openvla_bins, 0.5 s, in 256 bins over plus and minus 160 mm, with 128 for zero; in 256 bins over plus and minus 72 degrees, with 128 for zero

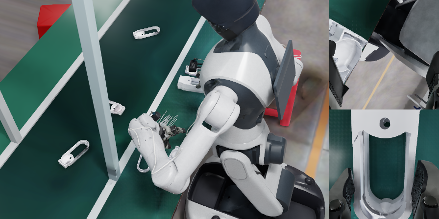R 182 -145 2209, -54 45 71, 19 -76 62, 62. L 56 127 1878, 61 22 76, 68 -63 -37, 87. Camera 1670, 0 -63 -78

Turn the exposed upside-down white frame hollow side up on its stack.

128 112 109 128 128 128 43 130 108 130 114 134 95 186
